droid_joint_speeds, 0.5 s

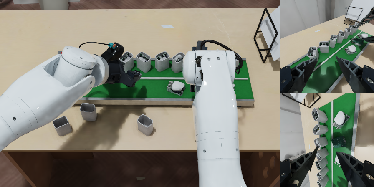R joints -61 -101 88 -80 78 -4 -72, 610 -132 113, 60 -3 -80, -80 3 -60, 51. L joints 35 -55 -20 -75 -61 34 -2, 607 71 111, 59 -45 -67, -62 -79 -1, 55. Camera 3 -3 869, 57 4 -82, 4 -100 -2

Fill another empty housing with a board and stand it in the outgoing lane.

[0.14, 0.02, 0.09, 0.13, 0.20, -0.06, -0.19, 0.36, 0.24, 0.12, -0.08, -0.41, -0.05, 0.06, 0.30, 0.31]
